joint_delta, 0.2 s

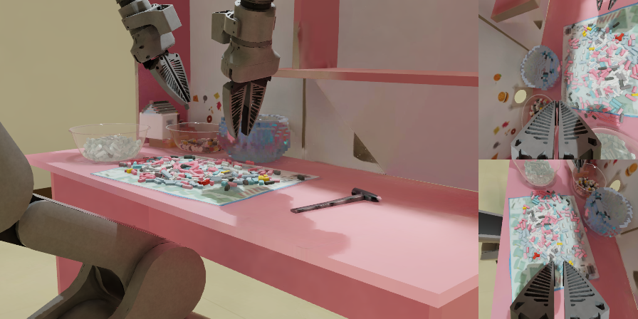R joints 19 -78 -115 -130 36 -42 42, 455 -179 108, 17 34 -92, 99 -9 15, 18. L joints 15 55 72 -134 -23 78 -38, 534 100 143, 41 -21 -89, -91 -15 -39, 5. Camera -276 -986 258, 66 73 -19, 74 -67 0

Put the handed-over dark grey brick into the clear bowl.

R498562508526519430467502 L381487629525381511642496
